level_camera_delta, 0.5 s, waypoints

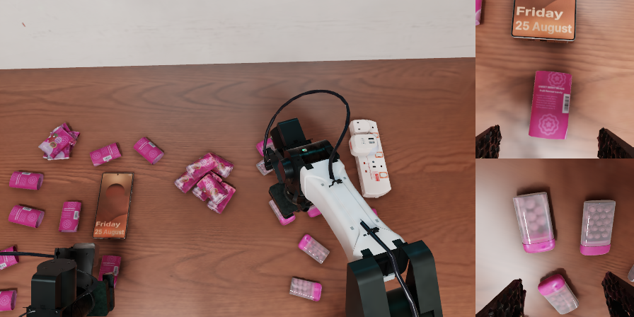R 130 818 274, 7 99 7, 89 -10 45, 55. L -284 834 114, 3 85 53, 100 -4 1, 60. Camera 920, 0 91 42, 100 0 0

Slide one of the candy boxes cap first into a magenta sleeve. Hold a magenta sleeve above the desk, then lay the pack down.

R470540530469495495499 L500519498494505505501
